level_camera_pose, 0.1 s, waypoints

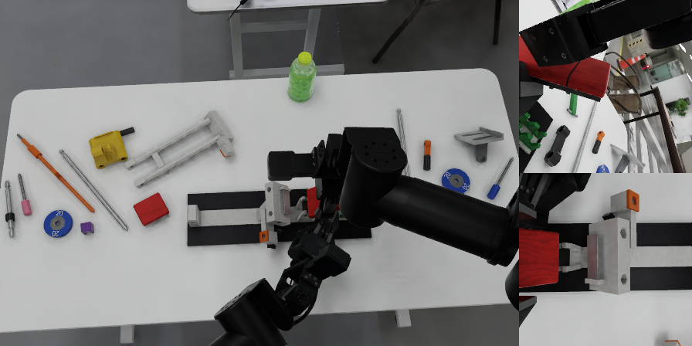R 120 969 337, -13 99 0, -4 -1 100, 72. L 146 1015 309, 43 24 87, 80 34 -49, 0. Camera 1107, 0 93 37, 100 0 0
R530742334487599500496499600072 L537754327543524587580534451000

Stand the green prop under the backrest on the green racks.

R530742334488599500496499600075 L537754327542524587581533452000
